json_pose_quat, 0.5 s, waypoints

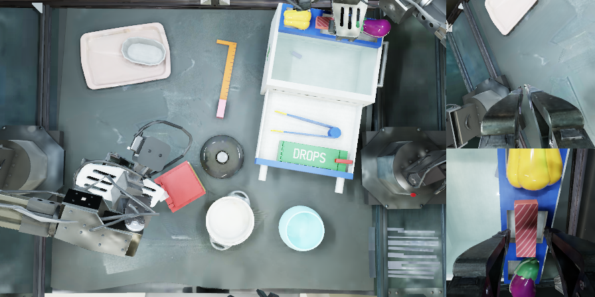R 320 -264 154, 0 -1 -100, 100 -10 0, 37. L 20 195 205, 56 33 -76, -33 -75 -57, 0. Camera 1 -1 861, 6 -3 -100, 0 -100 3
{"right": {"position": [0.320, -0.264, 0.154], "rotation": [0.002, 0.740, 0.673, -0.002], "gripper": 0.037}, "left": {"position": [0.020, 0.195, 0.205], "rotation": [0.250, -0.904, 0.249, -0.242], "gripper": 0.000}}

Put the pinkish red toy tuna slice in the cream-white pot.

{"right": {"position": [0.319, -0.264, 0.153], "rotation": [0.005, 0.741, 0.672, -0.001], "gripper": 0.014}}
